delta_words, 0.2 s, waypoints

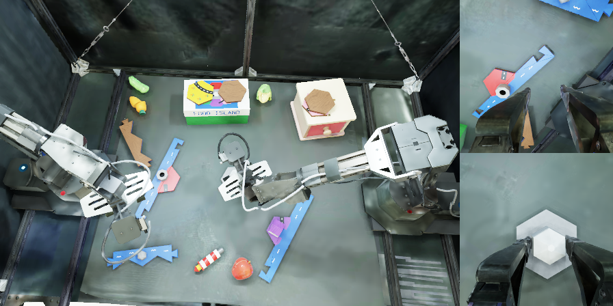R 27 859 311, -27 83 48, 86 -2 52, 38. L -238 739 197, -1 100 -1, -89 -1 -45, 34. Camera 890, 1 91 41, 100 -1 0

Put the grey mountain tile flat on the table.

R left 5 near 4 ccw 1 tipleft 1 close 38 L away 1 ccw 1 open 1
